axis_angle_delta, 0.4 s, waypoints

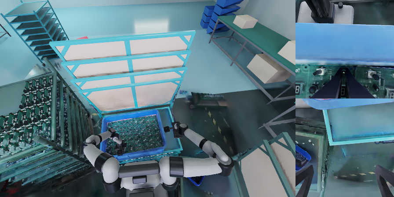R 314 -298 212, 3 -2 -100, 100 0 3, 89. L 225 192 19, -56 -5 -82, -8 100 0, 5. Camera -76 -41 1218, 61 -3 -79, -8 -100 -2

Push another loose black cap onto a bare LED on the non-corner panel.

right position: -0.1 0.0 0.0; rotation: 0.63 -0.46 0.63 0.2; gripper: 8.9
left position: 0.1 -0.1 0.2; rotation: 0.86 0.51 -0.03 1.2; gripper: 2.0
